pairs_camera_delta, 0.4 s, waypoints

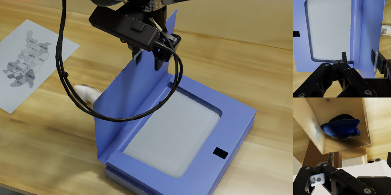R 444 175 591, 23 23 94, -84 -44 32, 87. L 2 -79 917, 1 61 79, -84 -42 34, 49. Camera 954, 0 -60 -80

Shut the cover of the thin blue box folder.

R: grip=+1 | L: position x=+103 y=+85 z=+6 rotation rx=+13.6 ry=-17.6 rz=+13.1 grip=+1
